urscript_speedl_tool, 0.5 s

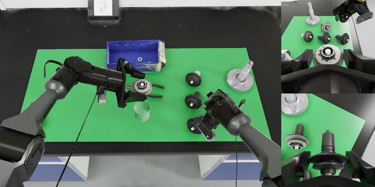R 285 747 337, 43 87 24, 50 -1 -87, 65. L -5 659 402, 86 50 6, 5 4 -100, 65. Camera 849, -1 87 50, 100 1 0

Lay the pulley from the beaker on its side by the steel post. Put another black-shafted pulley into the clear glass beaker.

speedl(in_tool([-0.030, 0.001, 0.058, -0.01, -0.03, 0.00]), a=5) # right
rq_move(184) # right
speedl(in_tool([-0.090, 0.022, 0.057, -0.08, 0.02, 0.02]), a=5) # left
rq_move(182) # left
